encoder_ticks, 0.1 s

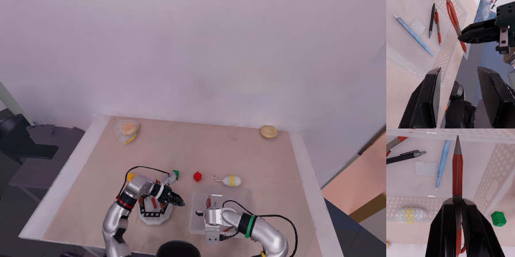R joints -117 -67 95 -23 -5 -24 70, 267 -89 142, 33 2 -94, -6 100 0, 7. L joints -88 51 -48 26 -68 76 -66, 298 28 194, -14 -86 -49, -68 -27 68, 36. Camera -46 -31 991, 68 3 -73, 6 -100 1
713,1285,3128,1788,1989,1775,2848,7,1048,2627,1503,2343,1271,2916,1298,36

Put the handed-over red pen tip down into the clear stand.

695,1285,3108,1770,1951,1715,2830,0,1068,2591,1522,2364,1241,2919,1322,36
